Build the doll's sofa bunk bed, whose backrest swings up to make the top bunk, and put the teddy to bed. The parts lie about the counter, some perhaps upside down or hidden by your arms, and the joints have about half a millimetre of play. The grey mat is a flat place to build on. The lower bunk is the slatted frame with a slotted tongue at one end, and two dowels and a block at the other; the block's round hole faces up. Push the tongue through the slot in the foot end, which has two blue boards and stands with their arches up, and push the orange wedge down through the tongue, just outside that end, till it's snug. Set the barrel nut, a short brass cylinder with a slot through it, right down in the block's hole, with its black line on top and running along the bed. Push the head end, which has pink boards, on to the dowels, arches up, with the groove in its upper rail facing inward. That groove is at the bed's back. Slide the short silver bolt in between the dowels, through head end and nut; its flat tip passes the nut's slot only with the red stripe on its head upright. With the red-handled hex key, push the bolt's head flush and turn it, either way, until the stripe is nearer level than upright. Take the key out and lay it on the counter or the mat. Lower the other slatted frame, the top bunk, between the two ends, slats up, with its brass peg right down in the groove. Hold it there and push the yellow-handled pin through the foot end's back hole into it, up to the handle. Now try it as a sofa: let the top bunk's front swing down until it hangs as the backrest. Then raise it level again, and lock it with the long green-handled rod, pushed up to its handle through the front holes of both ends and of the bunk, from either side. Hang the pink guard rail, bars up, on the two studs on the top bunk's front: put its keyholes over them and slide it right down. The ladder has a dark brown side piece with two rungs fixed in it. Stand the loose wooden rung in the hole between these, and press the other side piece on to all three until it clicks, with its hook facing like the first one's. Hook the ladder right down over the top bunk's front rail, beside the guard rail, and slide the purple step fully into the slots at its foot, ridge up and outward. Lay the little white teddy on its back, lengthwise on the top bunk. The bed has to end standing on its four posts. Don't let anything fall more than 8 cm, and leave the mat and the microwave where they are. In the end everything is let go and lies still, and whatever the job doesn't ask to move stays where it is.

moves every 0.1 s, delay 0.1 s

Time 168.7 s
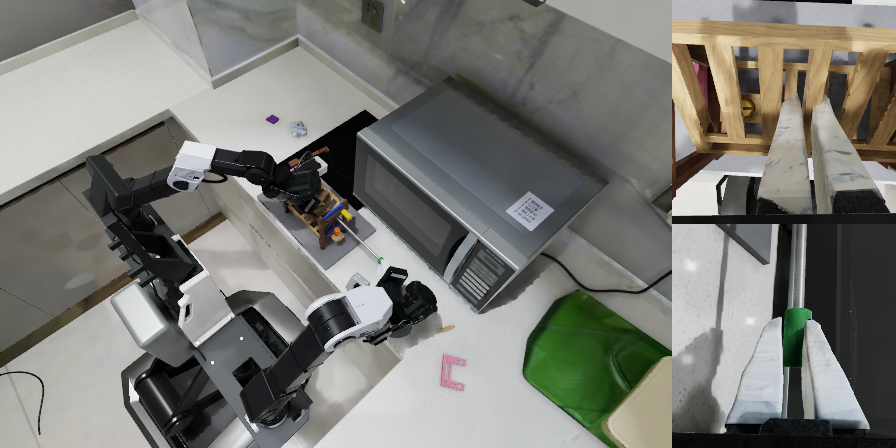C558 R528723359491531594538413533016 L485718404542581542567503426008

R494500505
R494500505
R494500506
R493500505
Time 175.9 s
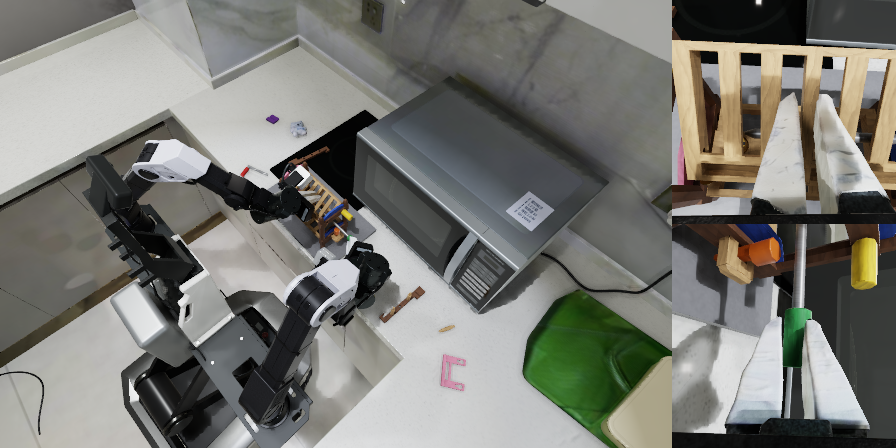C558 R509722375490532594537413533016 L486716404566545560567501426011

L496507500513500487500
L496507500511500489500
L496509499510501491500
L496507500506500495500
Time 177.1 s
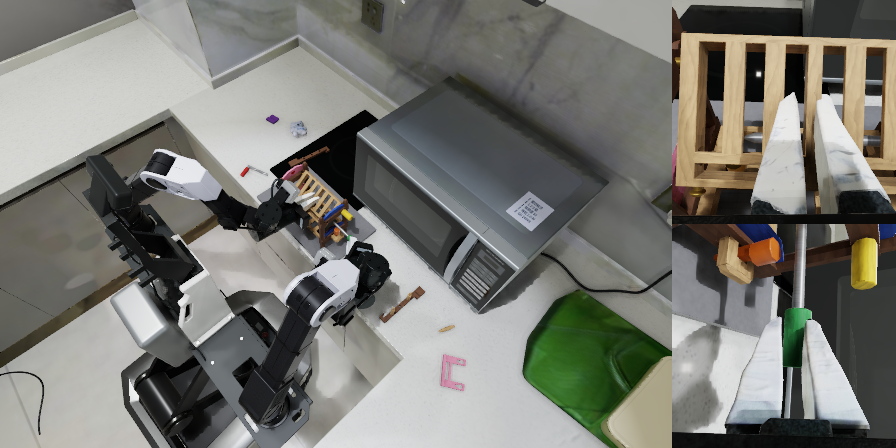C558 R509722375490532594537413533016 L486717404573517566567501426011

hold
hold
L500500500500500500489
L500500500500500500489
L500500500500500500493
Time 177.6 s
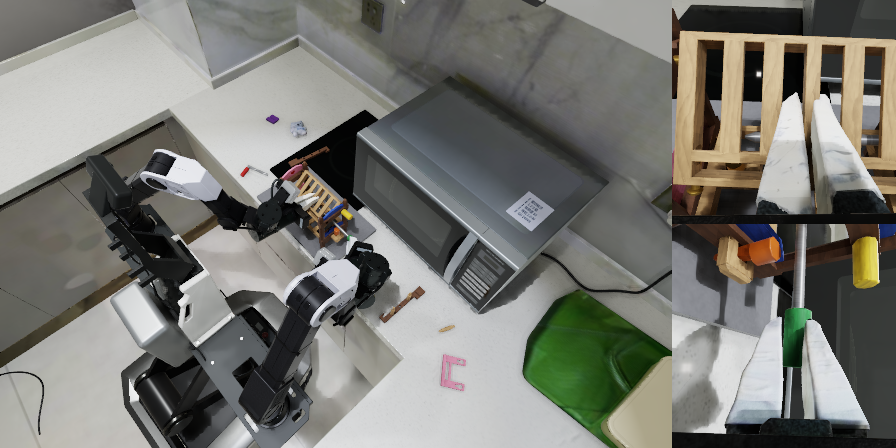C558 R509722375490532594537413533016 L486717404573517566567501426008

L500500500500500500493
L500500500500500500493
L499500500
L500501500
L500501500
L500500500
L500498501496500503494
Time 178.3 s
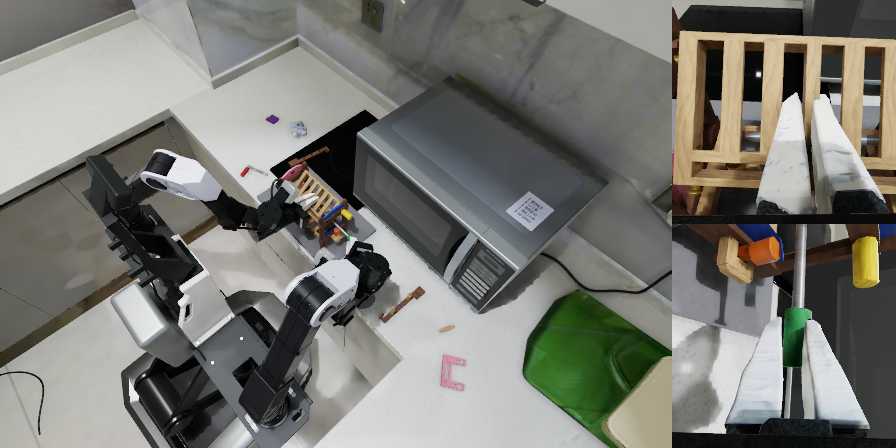C558 R509722375490532594537413533016 L485717404573517566567501426008

L500496501493500506494
L500496500491500509493
L501496499490500511493
R504500494 L501495499489501512493
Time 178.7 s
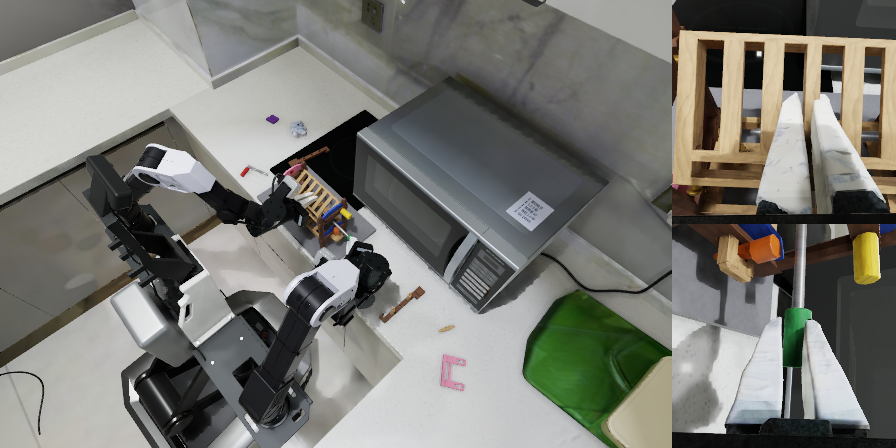C558 R509722375490532594537413533016 L485717404571529564567500426008

R507499487 L501495499489501512493
R512499483 L500496499489500511493
R511499484 L501497499490500510493
R509499489 L501498499493500507493
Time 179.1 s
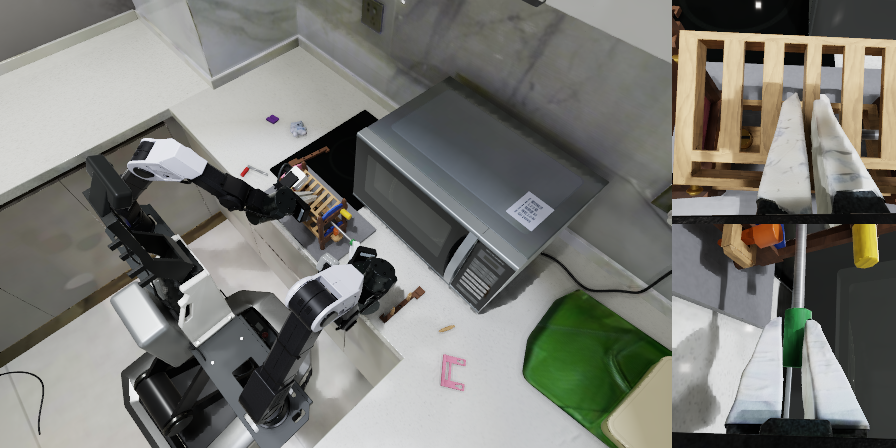C558 R511722371489531594536413533016 L484715404565549559567500426008

R507499491 L502498499494501506493
R506499492501500500490 L502499500495501506493
R506498492 L502498500495500505493
R506499493 L502498500495500505493
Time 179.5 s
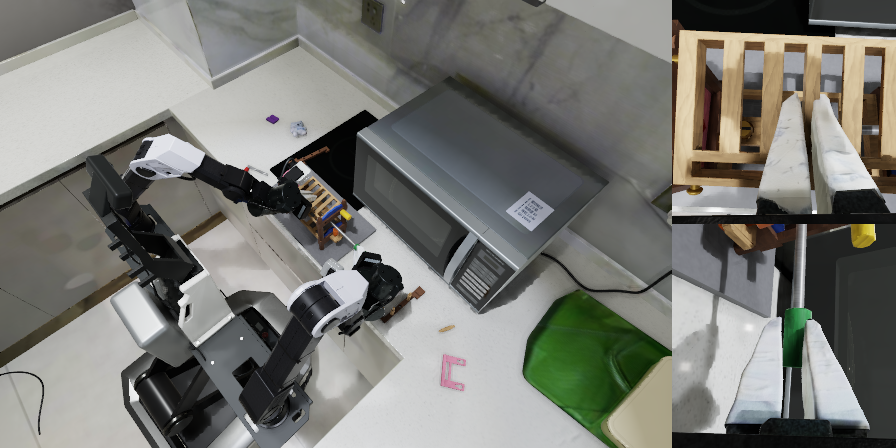C558 R513721368489531595536413533016 L484715403560559554567501425008

R504500494 L501499500496500504493
R503500496 L501498500493500506493
R502500498 L501497500490500510493
L501497500490500511493
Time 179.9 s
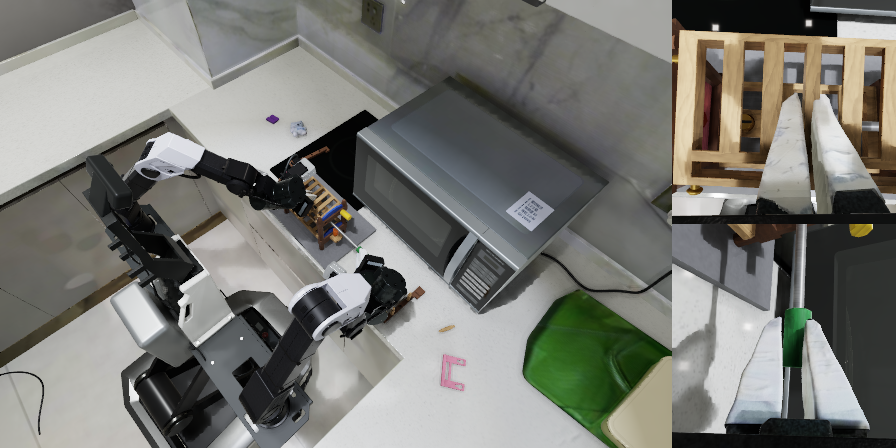C558 R514721366490531595536412532016 L484714403555567550566501425008

L502497500491500509493
L503498500495500504493
L502499501
hold
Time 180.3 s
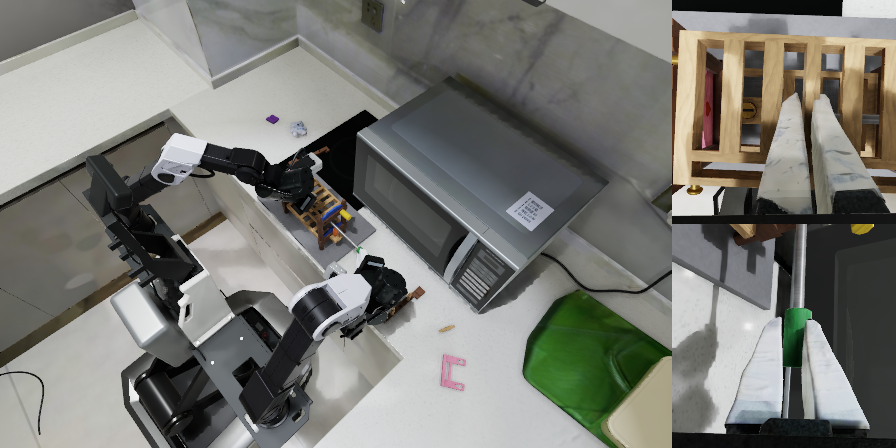C558 R515721366490531595536413532016 L484713403547577543566501425008

hold
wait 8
R505500494
R511499487
R520499478
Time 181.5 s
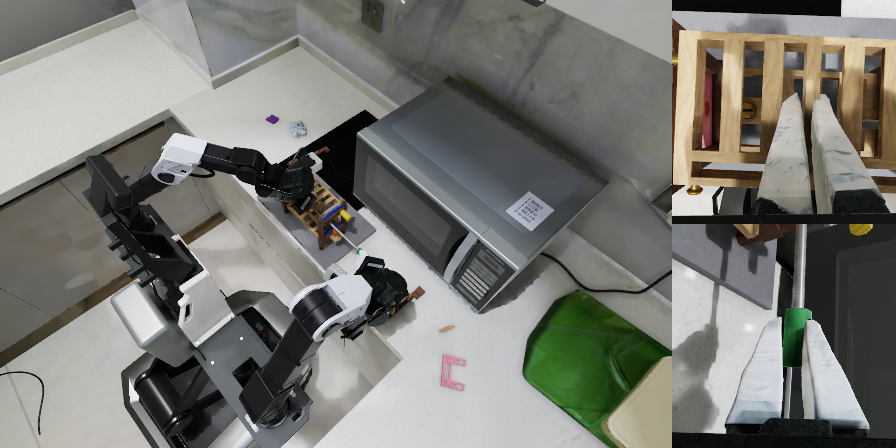C558 R515722363488531594536413533016 L484713403547577543566501425008

R526498473
R529498470
R530498470499503500490
R521498481499503500490
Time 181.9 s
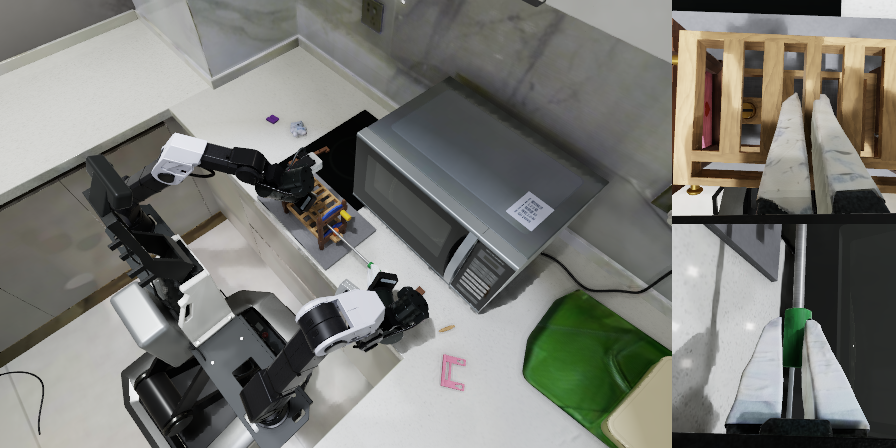C558 R522722354488531594536413534016 L484713403547577543566501425008

R517495483
R513494481
R512495485
R503488490
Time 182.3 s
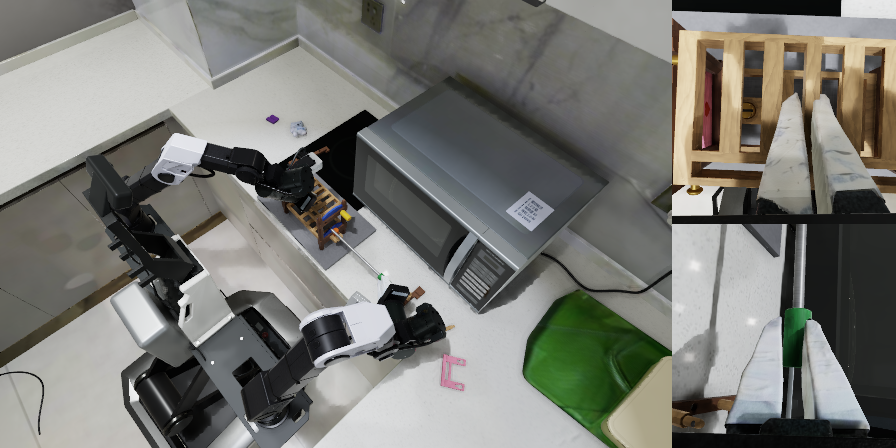C558 R528721347490532594536413534016 L484713403547577543566501425008

R493482492
R490479493
R491480495
R492487500
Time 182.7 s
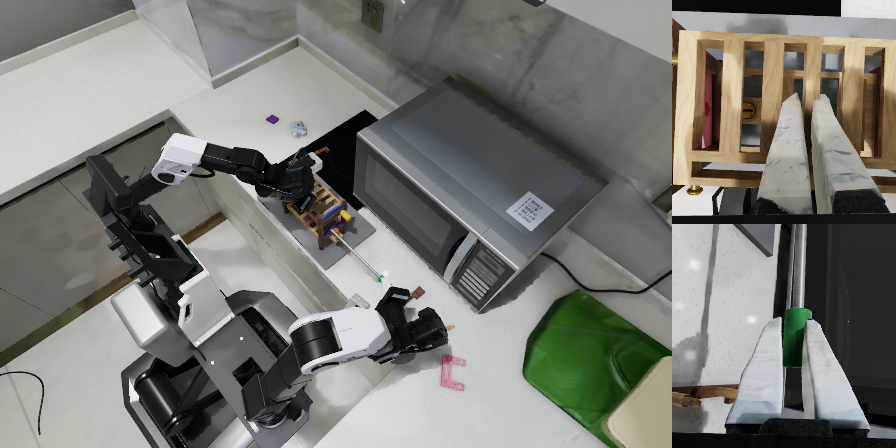C558 R526715344490532594537413533016 L484713403547577543566501425008

R493494504500500500490
R494499505
R496501504
R498501502
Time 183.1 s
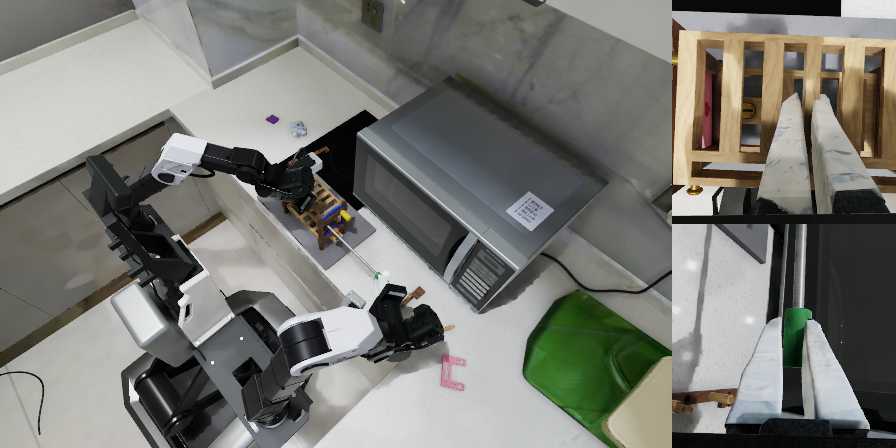C558 R524713344490531594537413533016 L484713403547577543566501425008

R499501501
R499501501
R499501501
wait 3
R498501502 L501500498
R497501503 L502500496
R496501504 L501500497
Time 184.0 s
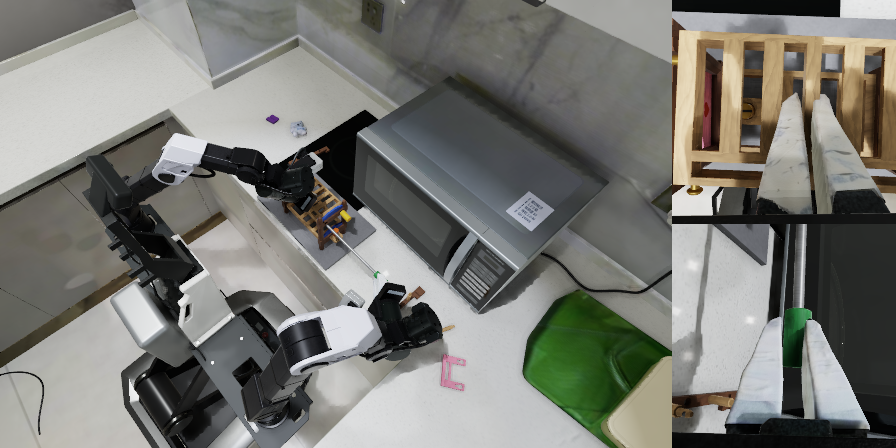C558 R524713345490532594537413533016 L484713403547577543566501425008

R497500504 L501500498
R496500504
R495500504
R494500504
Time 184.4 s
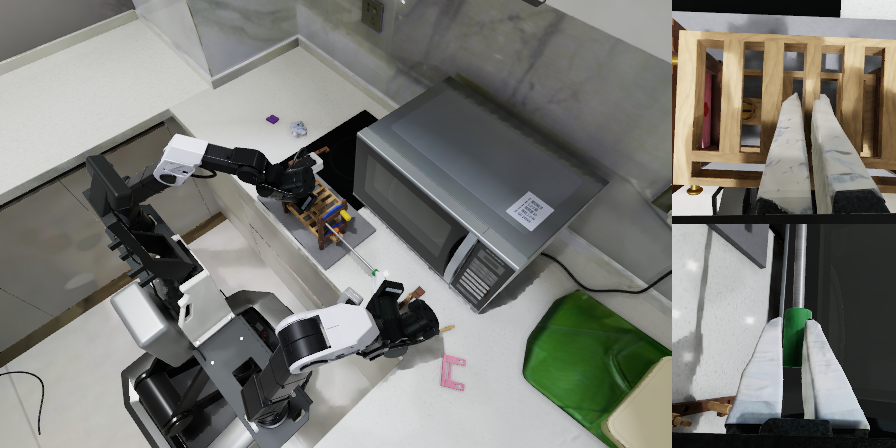C558 R523713347491532594537413533016 L484713403547577543567501425008

R494500505
R495501504
R494501505
R494501505
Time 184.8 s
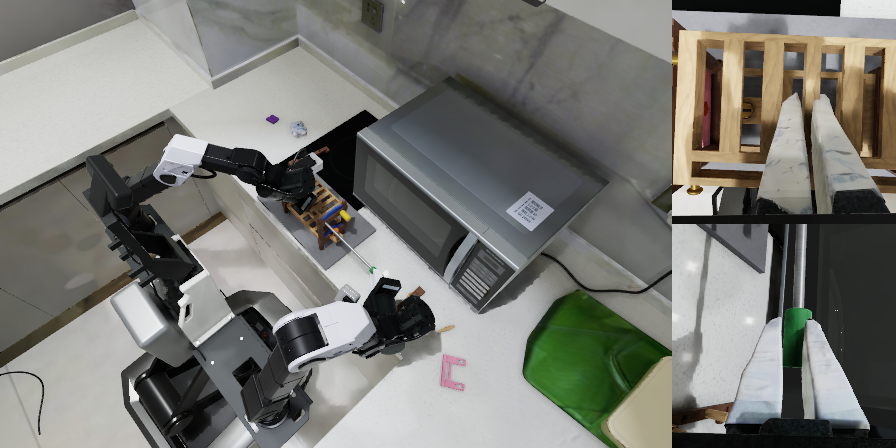C558 R521713348491532594537413533016 L484713403547577543567501425008

R494501505
R494501505
R494501505
R494501505
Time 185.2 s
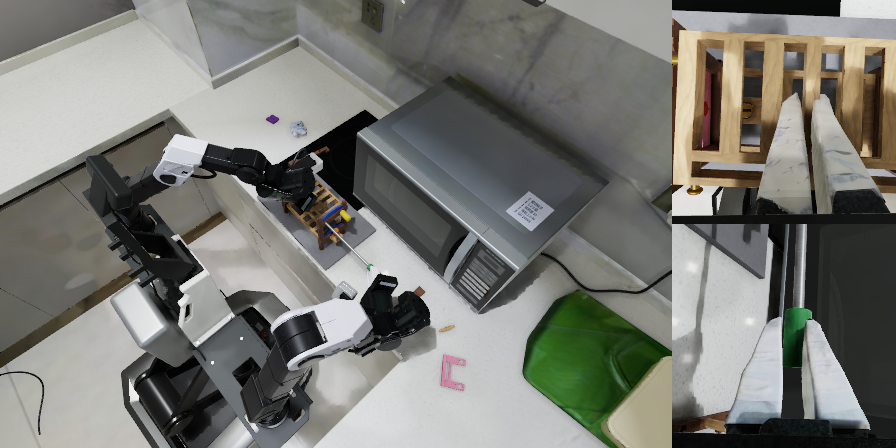C558 R520713350491531594537413533016 L484713403547577543567501425008

R494501505
R493501506
R493501505
R493501505
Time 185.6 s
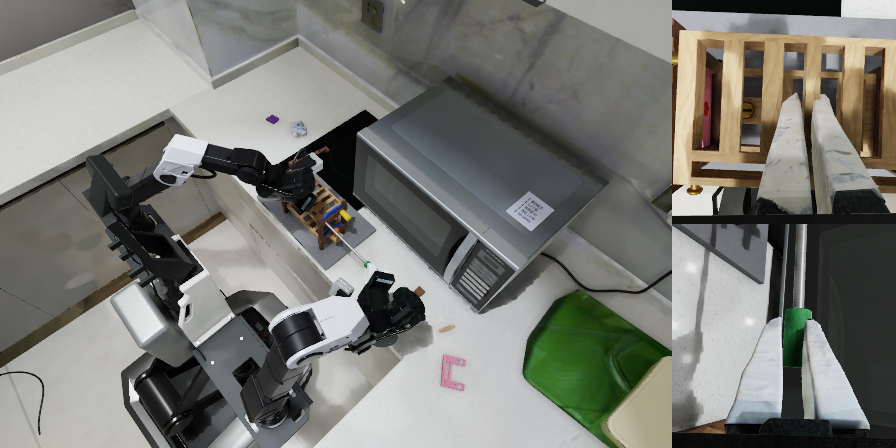C558 R518713352491531594537413533016 L484713403547577543567501425008

R493501506 L500499500
R494501505 L500499501499500499493
R494501505
R493501506
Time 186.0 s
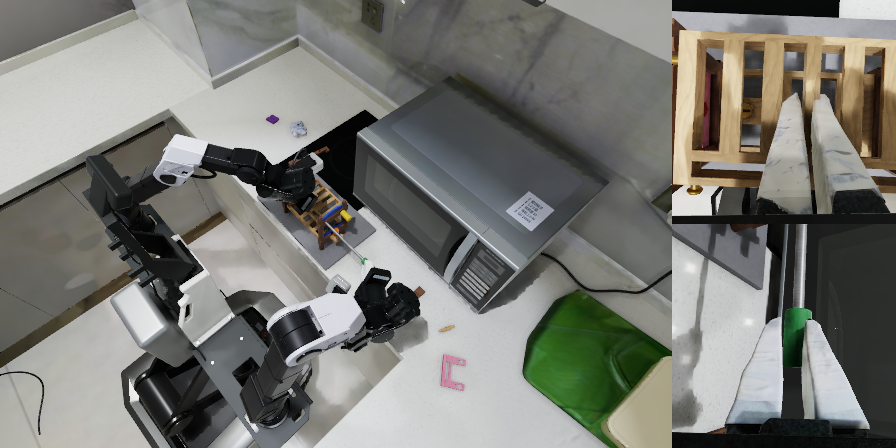C558 R517713354491531595537413532016 L484713403548577543567500425008

R493501505
R493501505 L498499499
R493501505
R494501505
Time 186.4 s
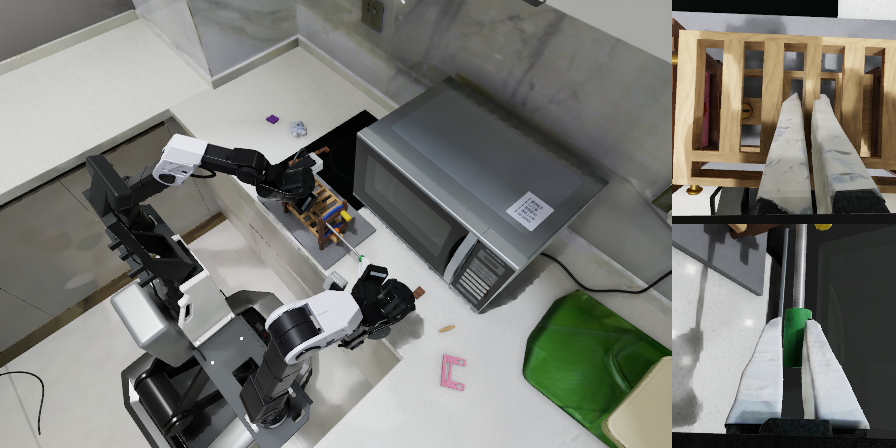C558 R515713356491532594537413533016 L484713403548577543566500425008

R494501505
R494502506
R494502505
R494502505499500501490
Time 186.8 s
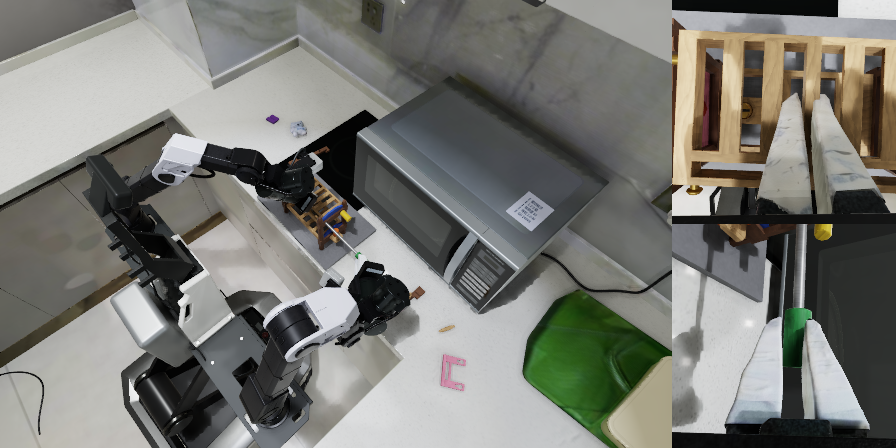C558 R513713358491531594537413533016 L484713403548577542566500425008

R494502506
R494502505
R494502505
R494502505
